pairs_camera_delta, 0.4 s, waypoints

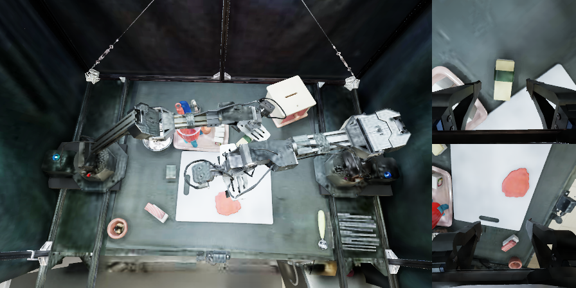R 33 110 748, -20 39 90, 18 92 -35, 67. L 123 -30 981, 9 25 96, 75 62 -23, 67. Camera 967, 1 -37 -93

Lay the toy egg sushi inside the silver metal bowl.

R: position x=+4 y=+3 z=+3 rotation rx=-0.6 ry=+1.0 rz=-0.7 grip=+1 | L: position x=+3 y=+1 z=-4 rotation rx=+0.3 ry=+1.0 rz=-0.8
